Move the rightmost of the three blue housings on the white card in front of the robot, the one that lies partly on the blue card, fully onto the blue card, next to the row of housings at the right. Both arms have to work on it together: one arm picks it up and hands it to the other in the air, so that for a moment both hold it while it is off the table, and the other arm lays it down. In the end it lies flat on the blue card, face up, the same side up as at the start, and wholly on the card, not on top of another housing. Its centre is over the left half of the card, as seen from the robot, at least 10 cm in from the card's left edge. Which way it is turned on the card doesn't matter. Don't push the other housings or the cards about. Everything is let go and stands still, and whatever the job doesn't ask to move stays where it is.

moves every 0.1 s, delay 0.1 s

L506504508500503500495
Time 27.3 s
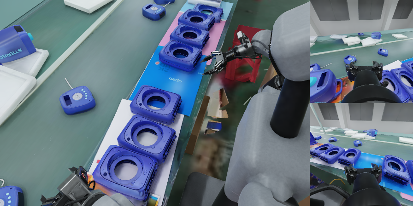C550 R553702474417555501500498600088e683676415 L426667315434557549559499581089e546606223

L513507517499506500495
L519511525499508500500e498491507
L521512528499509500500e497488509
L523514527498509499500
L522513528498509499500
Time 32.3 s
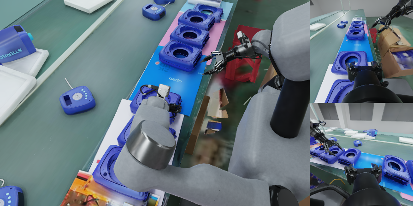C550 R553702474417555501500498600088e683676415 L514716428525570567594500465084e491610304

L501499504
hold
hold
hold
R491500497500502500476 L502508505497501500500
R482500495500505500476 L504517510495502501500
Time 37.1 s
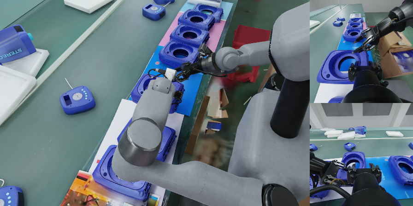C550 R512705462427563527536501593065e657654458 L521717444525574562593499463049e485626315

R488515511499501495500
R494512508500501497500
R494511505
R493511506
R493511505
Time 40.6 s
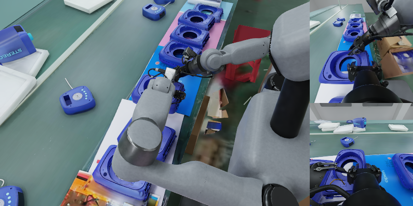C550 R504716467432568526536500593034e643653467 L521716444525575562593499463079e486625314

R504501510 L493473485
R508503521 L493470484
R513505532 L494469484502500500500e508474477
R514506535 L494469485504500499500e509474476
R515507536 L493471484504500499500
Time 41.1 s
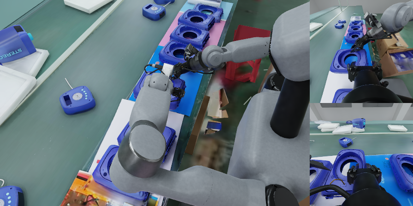C550 R506717475431568526535500594034e647652465 L518703437526573563593499463079e487617304

R515507536 L492473483504499499500
R515508536 L493471484504500499500
R515507536 L495469485504500498500e510483474
R516508536 L494469486505500498500e512481475
R515508535 L493472485504500499500
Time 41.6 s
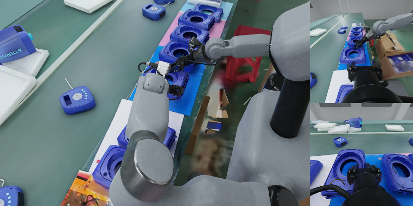C550 R512719491431568526535500594034e653652461 L515688429528568568593499463079e490610292

R510506522 L495484490
R508509517 L498494497
R507512514
R509514517 Le504493501
R506510512 Le505492501
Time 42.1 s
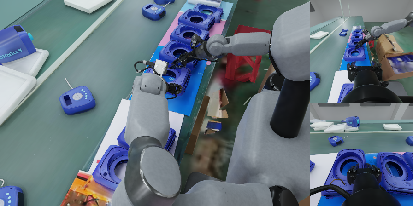C550 R516723502431568526536500593034e654652460 L513682426528566570593499463079e492607286

R504510507
R502511502
R502511500
R502509500
R501508501
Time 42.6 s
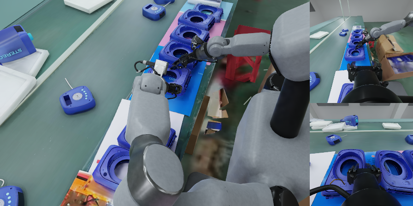C550 R518727505431568527536500593034e653651461 L513682426528566570593499463079e493605287

R501507501
R501507500 Le504494501
R501507500e500505500 Le504493501
R501506500e500506500
R500502500
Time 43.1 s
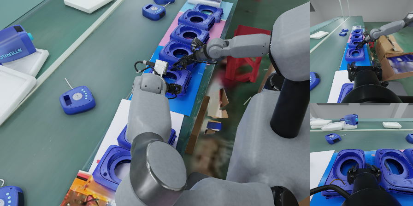C550 R518730505432568527536500593034e653652461 L513682426528566570593499463079e494604287

hold
hold
hold
R501503500
R501505500
R500505500
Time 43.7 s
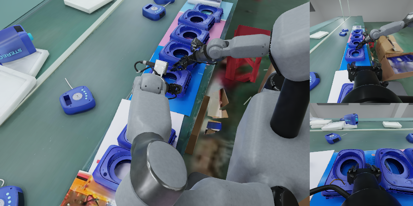C550 R518731505432568526536500593034e653653461 L513682426528566570593499463079e494604287

R500506499
R500506499
R501507499
R501508499
R500500500
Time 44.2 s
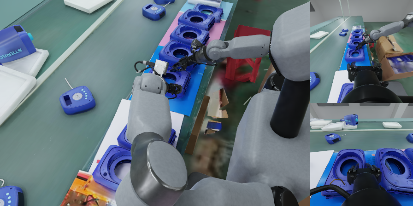C550 R517732505431567527536500593034e652652462 L513682426528566570593499463079e494604287

R500500500500500500490
hold
hold
hold
R501501500500500500527
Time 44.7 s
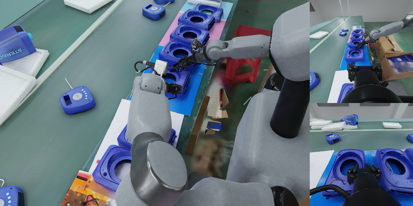C550 R517732505431567527536500593034e652652462 L513682426528566570593499463079e494604287

R501501500500500500527
R501501500500500500524
R501502500500500499509
R501502500
hold
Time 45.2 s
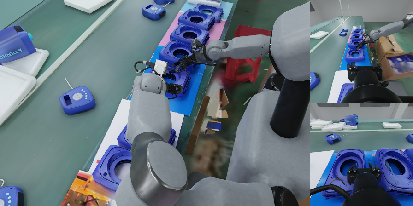C550 R517732505431567527536500593059e652652461 L513682426528566570593499463079e494604287

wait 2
R506492497
R512484495
R515477494
R514475493
R513473493501500503500
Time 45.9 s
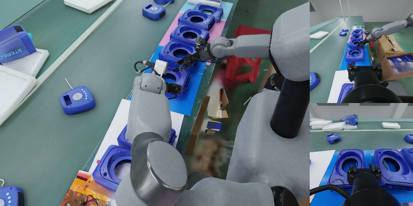C550 R523726504432568527536500593060e658653457 L513682426528566570593499463079e494604287

R512472493501500504500
R511472493502500505500
R510470494502500507500
R510471494502499507500e518494480
R510471495503500507500e517493480
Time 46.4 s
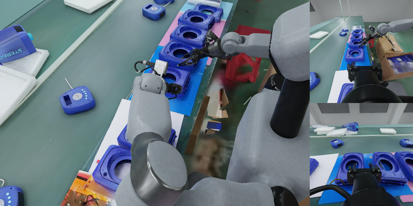C550 R529713501426561528536501593060e668653448 L513682426528566570593499463079e494604287

R506484496502500503500
R501496497
R499500498
hold
hold
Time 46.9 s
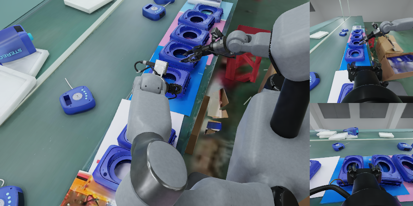C550 R531707501424558530537500593060e671652444 L513682426528566570593499463079e494604287

hold
hold
hold
hold
hold
